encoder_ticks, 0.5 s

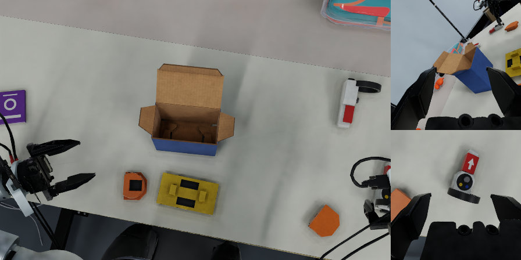R joints -75 -102 85 1 73 42 25, 282 -349 97, 41 -6 -91, 34 -91 22, 78. L joints -32 101 -76 11 45 -85 84, 186 196 169, 52 -85 10, -58 -43 -70, 62. Camera 115 -26 899, 24 7 -97, 28 -96 0
1195,892,3015,2060,2882,2523,2332,78,1680,3193,1185,2169,2564,1086,3009,62

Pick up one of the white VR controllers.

1170,963,3009,2227,2918,2644,2408,78,1680,3193,1185,2169,2564,1086,3009,62
